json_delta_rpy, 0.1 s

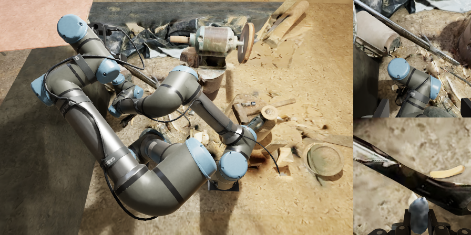R 460 367 64, -9 2 -100, -95 29 9, 23. L 379 296 597, 46 -3 -89, -3 -100 1, 87. Camera -197 4 1206, 47 1 -88, 3 -100 1

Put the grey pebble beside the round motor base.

{"right": {"position": {"x": -0.2, "y": -9.8, "z": 19.4}, "grip": 0.00}}
